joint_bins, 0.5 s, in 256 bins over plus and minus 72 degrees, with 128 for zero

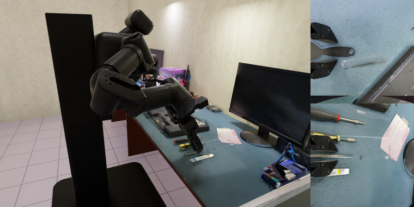R joints 63 -41 -42 -148 -85 56 -34, 227 -363 20, 42 0 -91, 0 -100 0, 22. L joints 69 98 53 -130 85 72 7, 266 326 13, 1 -1 -100, -75 -66 0, 43. Camera -247 -1026 500, 36 88 -32, 93 -38 0

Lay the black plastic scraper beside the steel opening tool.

129 128 117 125 114 132 124 56 123 123 132 121 126 134 124 0
